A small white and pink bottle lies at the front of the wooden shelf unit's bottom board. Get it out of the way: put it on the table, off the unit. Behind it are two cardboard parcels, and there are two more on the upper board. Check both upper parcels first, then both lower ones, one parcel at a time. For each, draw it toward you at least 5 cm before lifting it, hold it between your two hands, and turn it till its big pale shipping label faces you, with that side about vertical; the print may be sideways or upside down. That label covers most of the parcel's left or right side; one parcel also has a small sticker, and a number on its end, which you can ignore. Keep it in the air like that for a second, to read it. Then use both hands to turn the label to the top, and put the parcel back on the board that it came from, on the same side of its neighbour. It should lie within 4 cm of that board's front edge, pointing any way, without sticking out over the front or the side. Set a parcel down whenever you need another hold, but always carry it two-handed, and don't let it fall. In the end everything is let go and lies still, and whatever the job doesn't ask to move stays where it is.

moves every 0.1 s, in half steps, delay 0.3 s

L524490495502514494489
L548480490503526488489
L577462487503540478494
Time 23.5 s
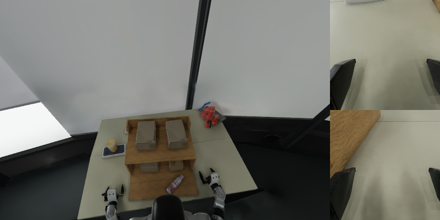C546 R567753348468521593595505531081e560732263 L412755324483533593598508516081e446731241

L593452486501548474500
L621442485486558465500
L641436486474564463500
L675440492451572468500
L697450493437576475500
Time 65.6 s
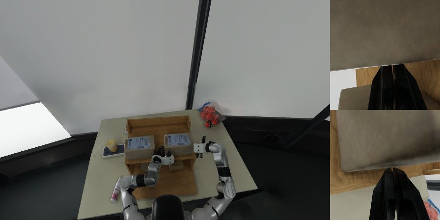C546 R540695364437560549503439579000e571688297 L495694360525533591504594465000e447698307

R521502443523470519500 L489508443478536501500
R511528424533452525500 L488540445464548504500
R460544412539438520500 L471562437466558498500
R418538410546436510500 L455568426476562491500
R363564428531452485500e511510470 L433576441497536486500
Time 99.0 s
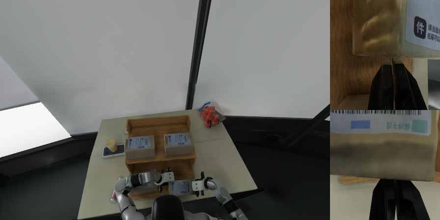C546 R541740325448580530488459590000e581700266 L504739320549587501512494401000e443698305

R493526528472498503500 L512524535497496514500
R491524522476500505500 L513522529500498510500
R491520516480498503500 L513518521500500506500e524490509
R494508508490496502500 L516508509e514492507
R494498508 L518502503502506496500
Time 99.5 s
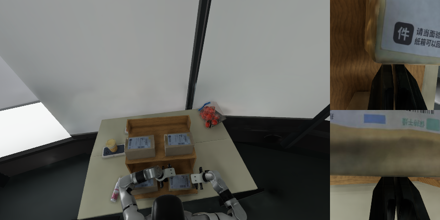C546 R540745331447583514487475596000e580702276 L502743327537593500519493402000e448696308

R494494508 L520500499502506492500
R494490508506496502500 L520498499502506492500
R494490510506496502500 L520496499502506494500
R492488510506496502500 L518496497502506494500
R492488510506496502500 L518498497502506494500
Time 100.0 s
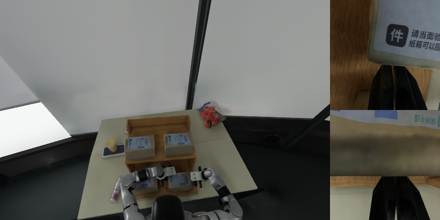C546 R540748330447584508487482598000e578705280 L502745328535594500519492402000e449695309

R492488510506496502500 L518498497502506494500
R491488512506496502500 L518496497500506494500
R496494506504498502500 L504496502506508502500
R502500498502500502500 L490494510511510513500
R510500500 L482494507509514518500
R518494505504500504500 L476498503505512522500
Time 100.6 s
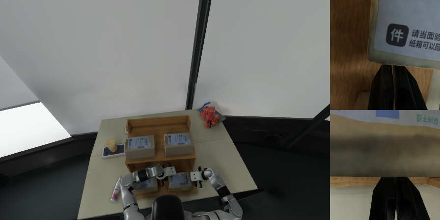C546 R540748330446584508487483598000e578705279 L502745328535594500519493402000e450694309

R526468511506500504500 L476484497503512514500
R530448509 L482466497504510502500
R530436511508502506500 L486450493506508490500
R530438509508506510500 L494442490511506482500
R527452513515516521500 L503432482520496465500
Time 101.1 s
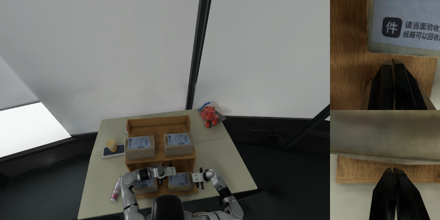C546 R542748328444583506486484598000e579704278 L499741329526597502511499401000e450689309

R527464515523526527500 L509428478526486451500
R525464519527532527500 L501432482525472437500
R525454521529534523500 L494432492523466427500e406534408
R523450517527536521500 L474434509522460421500e404524372
R521446515529538521500 L463432518522460415500
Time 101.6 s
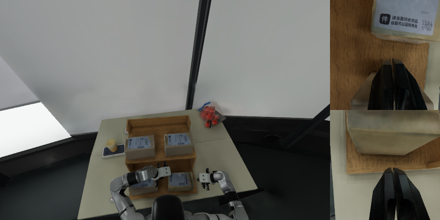C546 R549741326434573517502479598000e581701270 L496728326549585517520508402000e435689298

R519442513529540521540 L443442525523464425540
R522442509527540519540 L429442529529468435540
R524442505523540517540 L399448516536472458540
R526442501521542517540 L370454498537470476540
R526446499517540515536 L359450476539470488537
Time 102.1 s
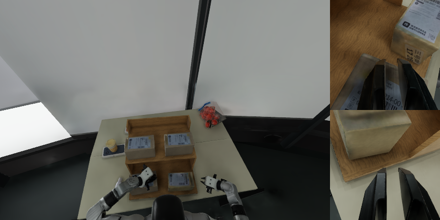C546 R554734325432557546535470589032e580700256 L480722328573550547557493418032e421687273

R526448497515536515519 L334468453530460495521
R524456497513532513505 L337502435514456505507
R522462495509530512500 L349518429505456512500
R518468495508524510500 L373522434501460516500
R518472495506520508500 L391524439497466516500
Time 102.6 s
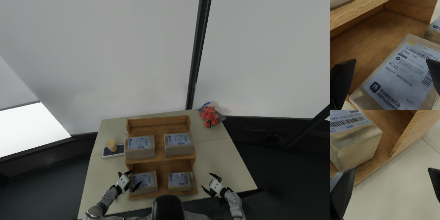C546 R558726323441544568560469573080e576701244 L453715324563531571573505432081e427668266

R516476495506518506500 L408522446495470514500
R516480495504516506500 L418522452495474512500
R512486499504510502500 L448518464494482508500
R510492502 L471514477492490506500
R508496502 L487512481492496504500
